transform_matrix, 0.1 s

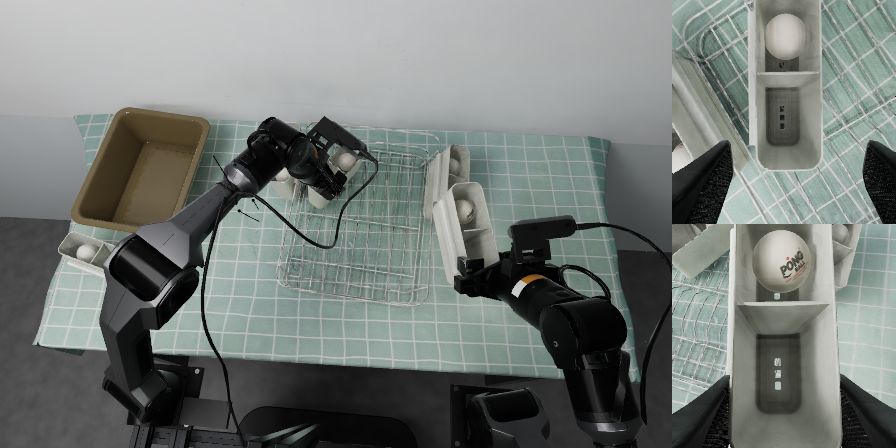R 206 -233 279, 57 22 -79, 22 -97 -11, 51. L 410 28 163, 35 -20 -92, -59 -80 -5, 73. Camera -16 -29 908, 40 3 -92, 6 -100 0
right matrix: 0.795 0.216 0.567 0.206 0.108 -0.970 0.218 -0.233 0.597 -0.112 -0.795 0.279; gripper: 0.051
left matrix: 0.727 -0.594 0.345 0.410 -0.560 -0.803 -0.202 0.028 0.397 -0.047 -0.916 0.163; gripper: 0.073

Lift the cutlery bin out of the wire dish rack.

right matrix: 0.813 0.069 0.578 0.218 -0.015 -0.990 0.139 -0.251 0.581 -0.122 -0.804 0.248; gripper: 0.036
left matrix: 0.732 -0.583 0.352 0.413 -0.554 -0.811 -0.189 0.034 0.396 -0.057 -0.917 0.164; gripper: 0.074
